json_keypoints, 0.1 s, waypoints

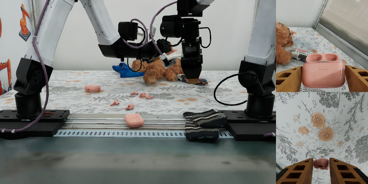R 193 -170 81, 15 -16 -98, 96 -19 18, 22. L 378 -88 149, 53 -84 -11, -72 -51 46, 60. Camera -617 -5 263, 96 3 -27, 3 -100 0
{"right": {"points": [174.0, -151.2, 198.4, 172.2, -166.1, 77.5, 212.8, -174.2, 85.2]}, "left": {"points": [314.4, 13.4, 161.9, 348.7, -108.3, 167.5, 406.8, -67.1, 130.5]}}

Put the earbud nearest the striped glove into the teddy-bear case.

{"right": {"points": [193.5, -175.2, 267.6, 207.5, -170.6, 147.2, 238.1, -188.0, 155.5]}, "left": {"points": [297.7, 1.6, 161.5, 352.5, -109.9, 175.5, 403.0, -65.6, 154.5]}}
